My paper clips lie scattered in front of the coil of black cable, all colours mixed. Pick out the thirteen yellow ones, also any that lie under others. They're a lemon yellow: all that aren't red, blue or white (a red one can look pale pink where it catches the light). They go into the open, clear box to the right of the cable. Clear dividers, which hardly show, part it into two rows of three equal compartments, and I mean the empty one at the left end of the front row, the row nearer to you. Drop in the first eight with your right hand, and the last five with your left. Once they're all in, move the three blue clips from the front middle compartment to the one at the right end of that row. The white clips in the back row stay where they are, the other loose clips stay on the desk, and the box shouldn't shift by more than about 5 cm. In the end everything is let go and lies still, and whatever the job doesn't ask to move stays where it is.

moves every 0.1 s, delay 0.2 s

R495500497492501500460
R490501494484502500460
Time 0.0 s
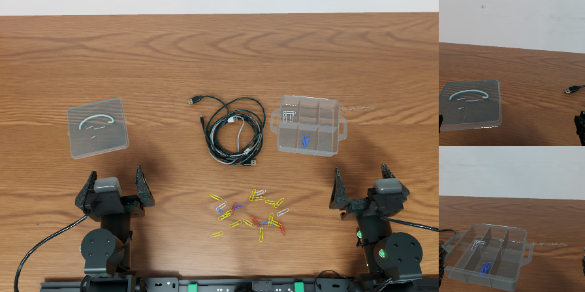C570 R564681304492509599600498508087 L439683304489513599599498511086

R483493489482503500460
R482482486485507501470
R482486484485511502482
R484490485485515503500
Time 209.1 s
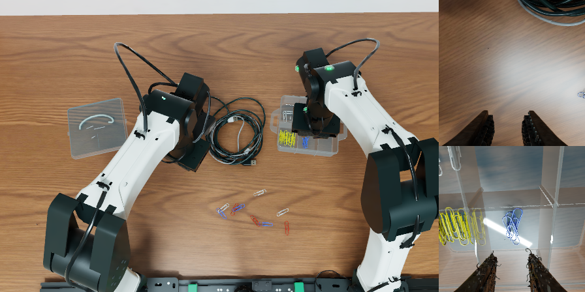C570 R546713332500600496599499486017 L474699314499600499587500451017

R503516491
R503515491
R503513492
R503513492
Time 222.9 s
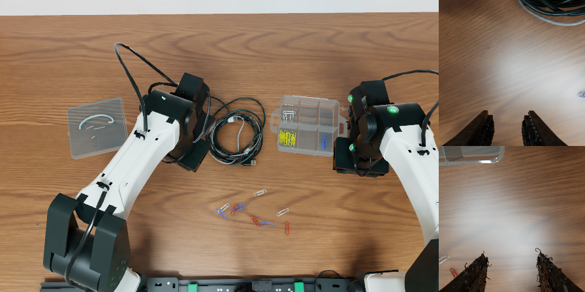C570 R563699307500600498599500486029 L474699314499600499587500451017

done
